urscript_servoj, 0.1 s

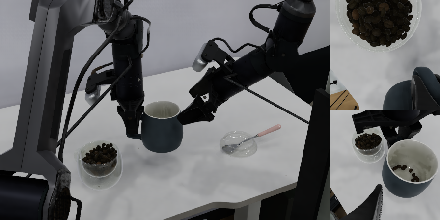R joints 29 105 -24 -23 -37 7, 280 -76 172, 50 57 -65, 75 -66 0, 99. L joints -36 134 -93 -1 56 -105, 341 32 111, -4 -1 -100, 92 -38 -3, 15. Camera -435 326 669, 76 -37 -53, -43 -90 0
servoj([0.5096, 1.8273, -0.4265, -0.3953, -0.6502, 0.1141]) # right
rq_move(1) # right
servoj([-0.6328, 2.3427, -1.6317, -0.0147, 0.9706, -1.8303]) # left
rq_move(216) # left

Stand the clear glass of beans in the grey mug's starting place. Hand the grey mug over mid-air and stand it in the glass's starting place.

rq_move(0) # right
servoj([-0.6403, 2.3248, -1.6114, -0.0189, 0.9425, -1.8504]) # left
rq_move(255) # left
